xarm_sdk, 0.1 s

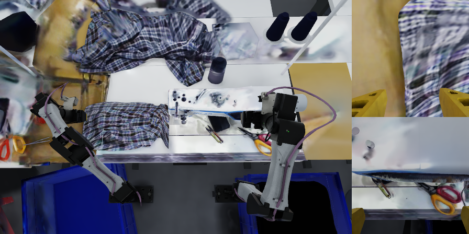R 276 -288 315, 48 2 -88, 1 -100 -1, 94. L 361 522 65, 15 -22 -96, 5 -97 23, 50. Camera -3 15 1140, 32 2 -95, -1 -100 -2
right.set_servo_cartesian([276.5, -287.9, 314.9, -179.2, -28.6, 0.4])
right.set_gripper_position(850)
left.set_servo_cartesian([360.7, 522.2, 65.1, 166.3, -7.5, 4.7])
left.set_gripper_position(452)

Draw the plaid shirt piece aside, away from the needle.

left.set_servo_cartesian([364.9, 515.8, 42.1, 166.1, -7.1, 5.2])
left.set_gripper_position(413)
